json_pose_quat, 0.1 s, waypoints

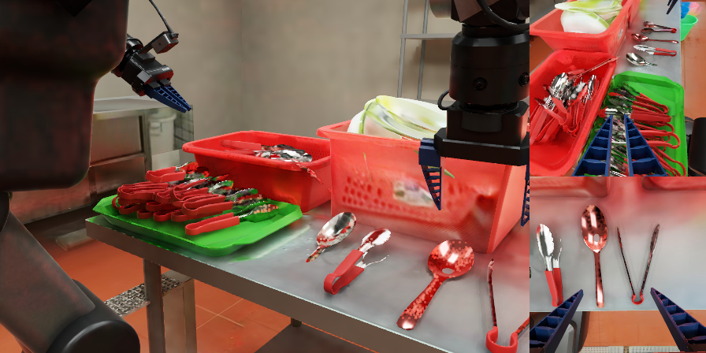R 380 -487 150, 22 4 -97, 18 -98 0, 100. L 332 143 235, 44 -68 -58, -87 -48 -8, 15. Camera -234 -723 352, 66 71 -26, 73 -68 0
{"right": {"position": [0.380, -0.487, 0.150], "rotation": [0.012, -0.989, -0.091, -0.113], "gripper": 0.100}, "left": {"position": [0.332, 0.143, 0.235], "rotation": [0.198, 0.757, -0.468, 0.410], "gripper": 0.015}}

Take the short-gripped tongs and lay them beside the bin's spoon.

{"right": {"position": [0.372, -0.475, 0.172], "rotation": [0.009, -0.990, -0.087, -0.115], "gripper": 0.101}, "left": {"rotation": [0.197, 0.758, -0.466, 0.412], "gripper": 0.016}}
